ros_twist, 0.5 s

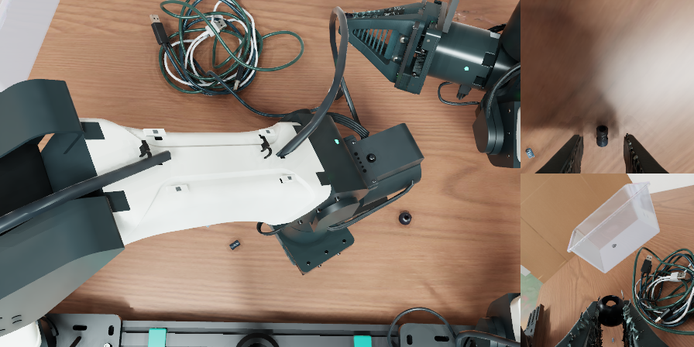R 319 -89 188, 34 94 -5, 76 -30 -58, 14. L 137 -44 26, 0 0 -100, -84 -54 0, 27. Camera -8 -9 685, 32 2 -95, 3 -100 -1

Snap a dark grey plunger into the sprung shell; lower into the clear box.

right_twist: {linear: {x: 0.000, y: 0.000, z: 0.000}, angular: {x: 0.00, y: 0.00, z: 0.00}}
right_gripper: {position: 0.007}
left_twist: {linear: {x: 0.000, y: 0.001, z: -0.014}, angular: {x: 0.00, y: -0.01, z: 0.01}}
left_gripper: {position: 0.026}
